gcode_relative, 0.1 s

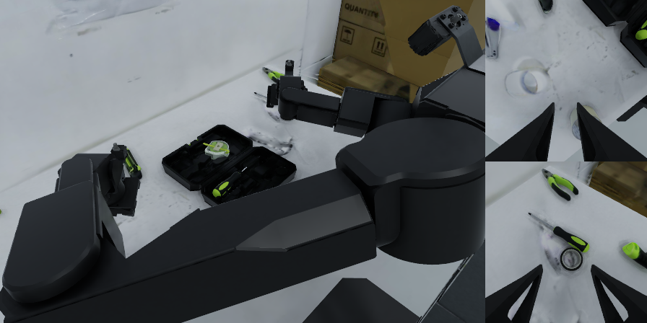R 556 -282 70, 44 -51 -74, -76 -65 0, 76. L 478 346 118, 18 -19 -96, -71 -70 0, 34. Camera -56 514 708, 53 -52 -67, -70 -71 0

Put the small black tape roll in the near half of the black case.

T1 G91 G1 X0.9 Y-4.5 Z-5.5 A-0.3 B-0.3 C-0.2 S88.0
T2 G91 G1 X0.0 Y0.0 Z0.0 A0.0 B0.0 C0.0 S34.8
